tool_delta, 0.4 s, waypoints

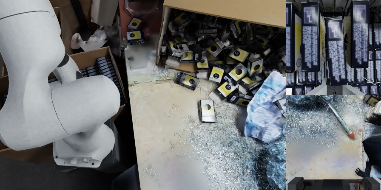R 194 458 -173, -4 100 -1, 14 -1 -99, 78. L -289 863 391, 1 100 -1, 33 -2 -94, 1. Camera 749, 0 91 41, 100 0 0

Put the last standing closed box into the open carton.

L514501500500499499502
